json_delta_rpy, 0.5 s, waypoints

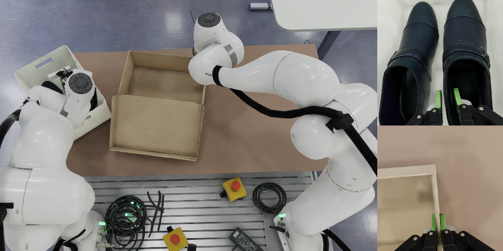R 511 -72 116, 0 0 -100, -18 -98 0, 7. L 449 440 76, 28 36 -89, 69 -72 -7, 24. Camera -146 3 1177, 40 0 -92, -3 -100 -1

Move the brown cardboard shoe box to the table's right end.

{"right": {"position": {"x": 8.2, "y": -147.6, "z": -0.7}, "rotation": {"roll": 0.3, "pitch": 0.0, "yaw": 2.0}, "grip": 0.00}, "left": {"position": {"x": -1.2, "y": -0.8, "z": 85.7}, "rotation": {"roll": 0.0, "pitch": 0.4, "yaw": -0.2}}}
